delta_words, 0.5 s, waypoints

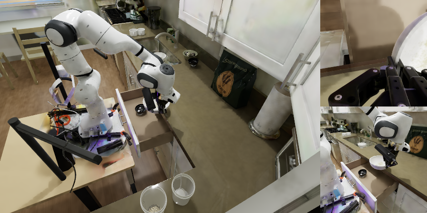R -1 737 742, -10 97 20, -28 -22 93, 8. Camera 1013, 0 69 73, 100 0 0

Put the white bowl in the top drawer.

R left 69 down 5 away 4 ccw 5 tipright 2 close 8
